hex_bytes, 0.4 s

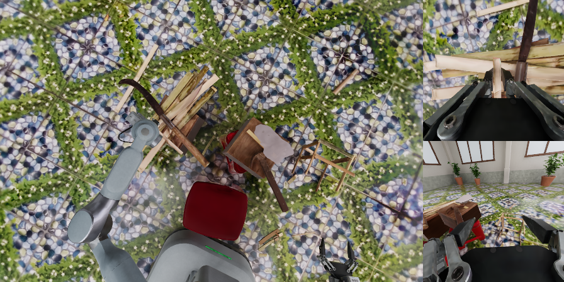R 498 775 -342, 14 28 95, 99 0 -15, 101. L -293 970 134, -21 96 20, 67 -1 74, 17. Camera 1317, 1 100 6, 100 -1 0

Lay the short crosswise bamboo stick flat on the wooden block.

80080080080080080000067A93A6C1733764974FAD
